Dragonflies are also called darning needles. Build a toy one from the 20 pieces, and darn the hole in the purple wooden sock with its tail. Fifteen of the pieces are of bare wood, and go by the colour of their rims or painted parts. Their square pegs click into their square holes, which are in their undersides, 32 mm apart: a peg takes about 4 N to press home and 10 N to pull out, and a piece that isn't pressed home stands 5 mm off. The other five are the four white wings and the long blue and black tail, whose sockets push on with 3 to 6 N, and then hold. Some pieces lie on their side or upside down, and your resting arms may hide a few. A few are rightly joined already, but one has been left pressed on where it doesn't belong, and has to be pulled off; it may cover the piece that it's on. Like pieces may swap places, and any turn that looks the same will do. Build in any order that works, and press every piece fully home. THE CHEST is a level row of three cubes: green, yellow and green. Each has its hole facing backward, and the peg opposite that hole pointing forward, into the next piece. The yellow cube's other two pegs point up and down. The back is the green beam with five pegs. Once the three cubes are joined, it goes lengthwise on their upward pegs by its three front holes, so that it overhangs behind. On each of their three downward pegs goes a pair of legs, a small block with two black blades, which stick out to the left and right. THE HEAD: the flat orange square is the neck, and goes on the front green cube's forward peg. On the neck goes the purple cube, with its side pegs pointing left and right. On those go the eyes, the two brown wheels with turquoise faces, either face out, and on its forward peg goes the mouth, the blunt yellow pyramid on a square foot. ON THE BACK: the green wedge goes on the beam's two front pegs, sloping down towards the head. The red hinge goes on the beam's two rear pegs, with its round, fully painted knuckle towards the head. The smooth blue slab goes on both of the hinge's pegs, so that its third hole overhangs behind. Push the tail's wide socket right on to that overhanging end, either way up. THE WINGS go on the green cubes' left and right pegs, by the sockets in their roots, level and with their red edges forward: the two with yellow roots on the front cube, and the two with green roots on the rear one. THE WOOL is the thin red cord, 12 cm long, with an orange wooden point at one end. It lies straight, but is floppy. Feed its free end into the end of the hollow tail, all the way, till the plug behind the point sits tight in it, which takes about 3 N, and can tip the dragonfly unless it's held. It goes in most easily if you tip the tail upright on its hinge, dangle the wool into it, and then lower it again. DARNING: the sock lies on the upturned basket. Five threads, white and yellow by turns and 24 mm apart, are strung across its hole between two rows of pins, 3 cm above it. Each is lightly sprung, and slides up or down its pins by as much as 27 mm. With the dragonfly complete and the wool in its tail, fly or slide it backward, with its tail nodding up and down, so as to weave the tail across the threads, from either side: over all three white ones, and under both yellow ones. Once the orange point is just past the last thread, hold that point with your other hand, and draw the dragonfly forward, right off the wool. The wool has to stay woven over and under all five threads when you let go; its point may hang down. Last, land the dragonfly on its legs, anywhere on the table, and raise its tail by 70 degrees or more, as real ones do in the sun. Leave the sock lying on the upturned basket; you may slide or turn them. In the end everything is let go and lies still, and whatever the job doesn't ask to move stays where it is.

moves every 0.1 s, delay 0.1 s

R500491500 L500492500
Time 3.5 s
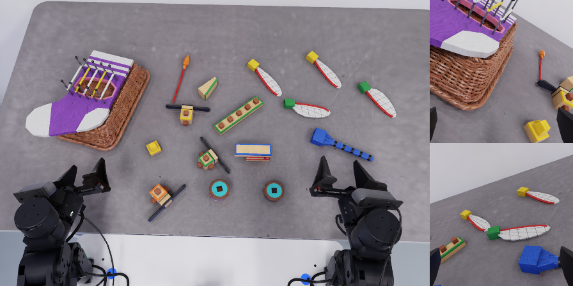C567 R570671311495514599595532500088 L427678313516532593587450502088

R500482500 L500483500
R500466500500500499500 L500467500
R499457499498499499500 L500457499499500501500
R495448497492496495500 L501447498495502506500
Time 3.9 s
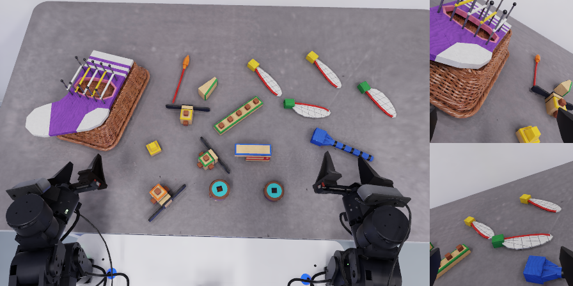C567 R570659311495515599595532500088 L427667313516532593587450502088

R491445494485493491500 L502444497491504510500
R487450492480491487500 L502445495486505515500
R485459490477489485500 L502449493482506518500
R488464488475490483500 L501451492480506520500
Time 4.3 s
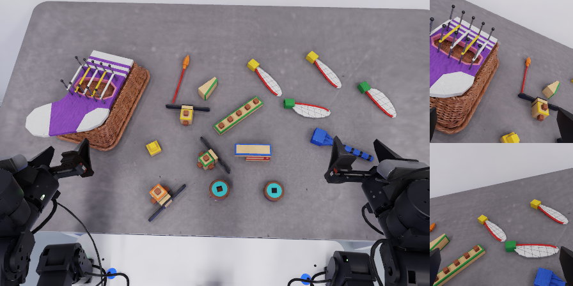C567 R564633308486539591598518507088 L429640312516551585594467502088

R489463488475490483500 L501452491479506521500
R491468488477492485500 L500459491481506519500
R493475489479493486500 L499466491483505517500
R496482490483495489500 L499476491486503513500
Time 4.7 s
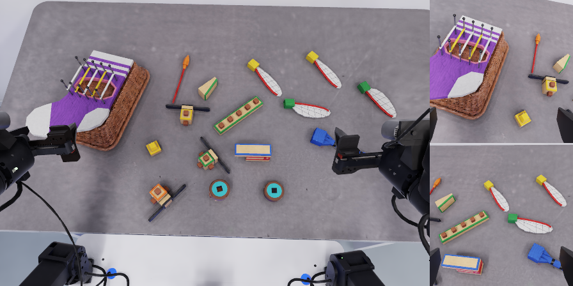C567 R560619306485561578599505515088 L431624311510568573599487499088

R498486492487496491500 L498481492489502511500
R499492493491497494500 L497488494492501507500
R500496496494498495500 L498493496494501505500
R500499498496499497500 L499498497496501503500
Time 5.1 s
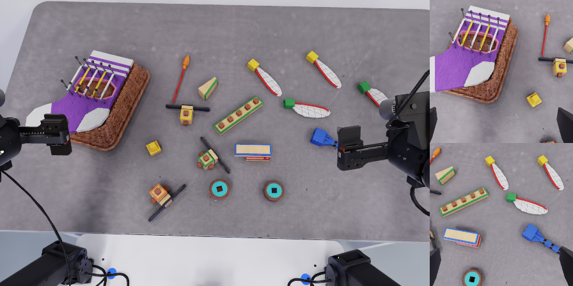C567 R559614303487571569598499520088 L430617309504576565600496498088

L499500498
L499501498
hold
hold
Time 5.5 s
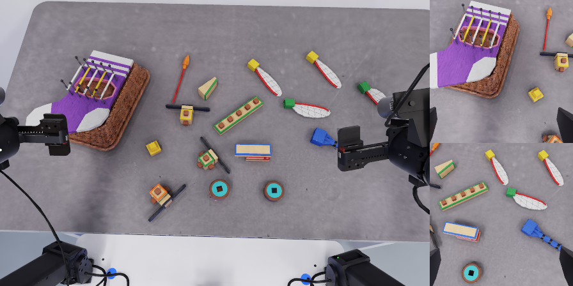C567 R559614303488573568598499520088 L430617309504577564600497498088

hold
hold
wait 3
R494507499498500499490
R488515499496500499490
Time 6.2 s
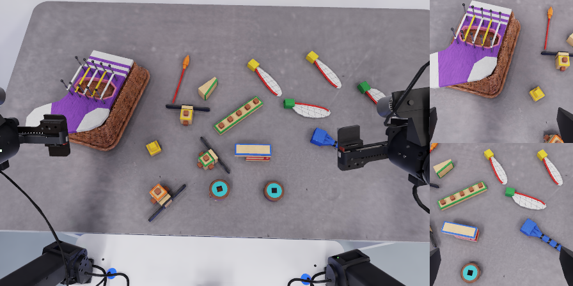C567 R558615303487573567598497521083 L430617309503577564600498498088

R479528499492500498494
R472536498489500498500
R464545498486501497500
R459551498485501497500
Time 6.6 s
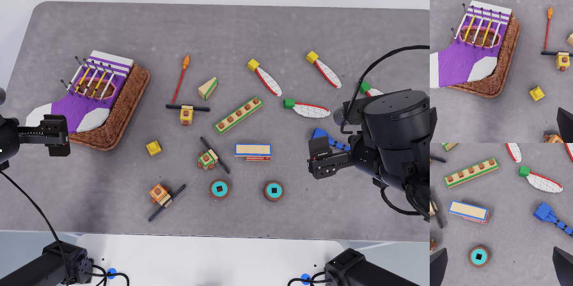C567 R547628302489583554597496526078 L430617309503577564600498497088

R457553498485502497500
R456553498485501497500
R456552498485501497500
R455553497484500497500
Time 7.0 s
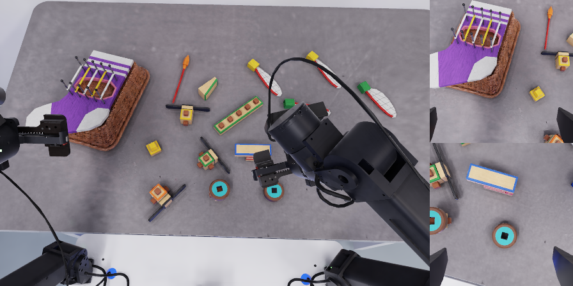C567 R528652301495595532596495529078 L430617309503577564600498497088

R454553496483500497500
R454554496483499497500
R459548496485500498500
R465542496487500498500
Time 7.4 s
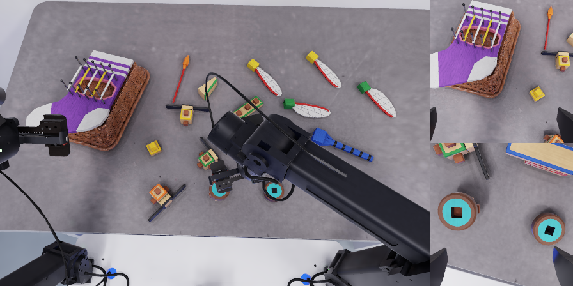C567 R512672301500599512595497531078 L430617309503577564600498497088

R473531497490500499500
R478525497492500499500
R485516498494500499500
R490511498496501499500
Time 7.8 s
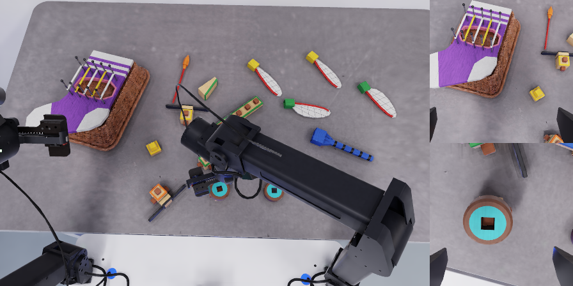C567 R505681300501600503594498533078 L430617309503577564600498497088

R495505499
R498503499
hold
hold
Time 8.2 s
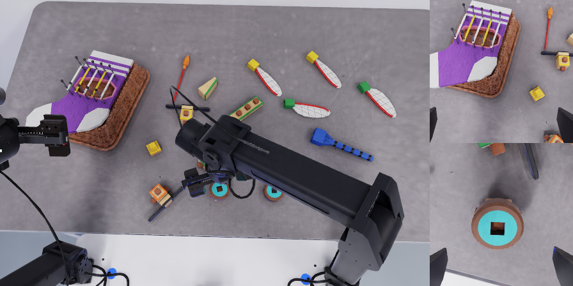C567 R503682300501600502595498532078 L430617309503577564600498497088

hold
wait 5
R500504500
R500508500
R500517500499502500500
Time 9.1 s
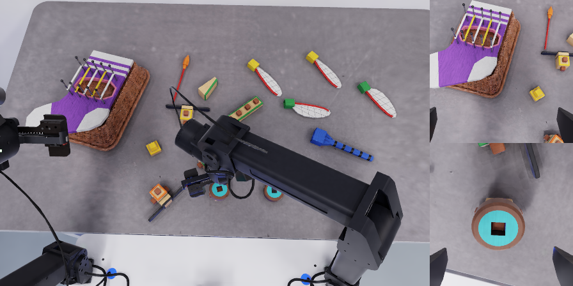C567 R504684300502600501595498532078 L430617309503577564600498497088

R499522500
R499524500500503500500
R499523501500503500500
R499519501500503500500
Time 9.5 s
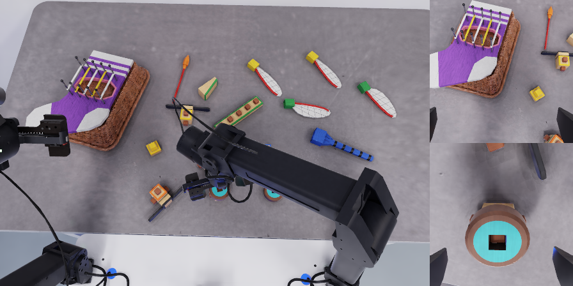C567 R503693299502600500596498528078 L430617309503577564600498497088

R499516501
R499509501
R499504501
R500501501501501500460
